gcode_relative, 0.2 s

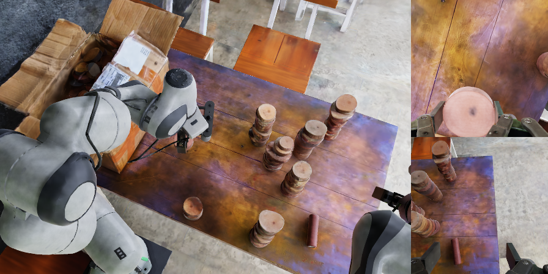R 350 -347 384, 46 2 -89, -2 -100 -3, 88. L 389 260 158, 0 1 -100, -94 -33 0, 68. Camera -108 -40 1269, 43 19 -88, 41 -91 0

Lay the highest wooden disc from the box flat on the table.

T2 G91 G1 X-5.2 Y-22.0 Z-15.8 A0.2 B0.3 C0.5 S27.4
